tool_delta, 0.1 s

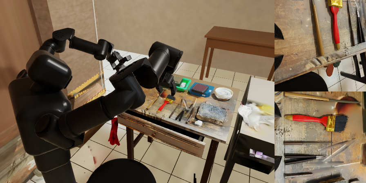R 161 579 918, 23 89 39, 87 0 -50, 60. L -39 670 1127, 50 74 -45, -67 0 -74, 24. Camera 765, 0 53 85, 100 0 0

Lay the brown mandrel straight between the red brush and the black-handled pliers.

done
